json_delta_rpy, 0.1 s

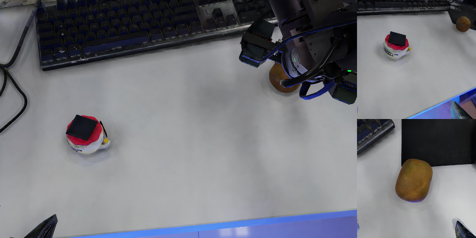R 375 -228 111, 56 -17 -81, -47 -87 -14, 83. L 189 151 110, 76 -52 -39, -43 -85 30, 83. Camera -36 -9 624, 55 -6 -83, -12 -99 0

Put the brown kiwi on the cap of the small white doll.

{"right": {"position": {"x": 11.3, "y": -0.3, "z": -4.8}, "rotation": {"roll": 0.4, "pitch": 3.7, "yaw": -3.1}}}
